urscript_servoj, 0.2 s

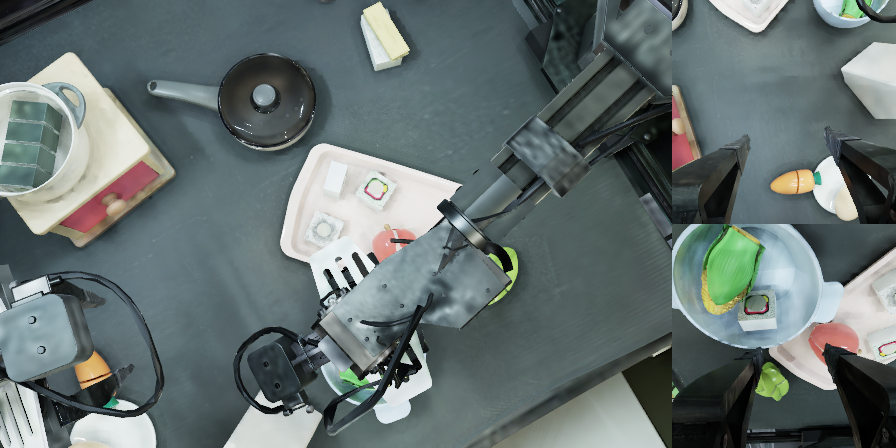R joints 14 27 -11 2 82 15, -121 -45 98, 0 -16 -99, 100 -1 0, 46. L joints -6 -35 49 2 43 -3, -21 193 179, -4 -53 -84, -100 8 0, 59. Camera -113 7 723, 15 -8 -98, -48 -88 0
servoj([0.2440, 0.4673, -0.1887, 0.0378, 1.4240, 0.2656]) # right
rq_move(58) # right
servoj([-0.1110, -0.6149, 0.8504, 0.0408, 0.7557, -0.0519]) # left
rq_move(0) # left

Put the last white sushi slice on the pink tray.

servoj([0.2706, 0.5020, -0.2734, 0.0524, 1.4810, 0.2225]) # right
rq_move(60) # right
